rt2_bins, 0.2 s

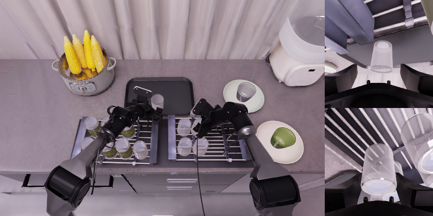R 391 -163 84, 24 36 -90, -82 57 1, 55. L 465 44 103, 59 -36 -72, 44 89 -8, 83. Camera 10 -11 859, 51 1 -86, -1 -100 -1

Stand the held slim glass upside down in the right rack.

0 128 128 129 128 128 128 136 128 128 128 128 128 128 6
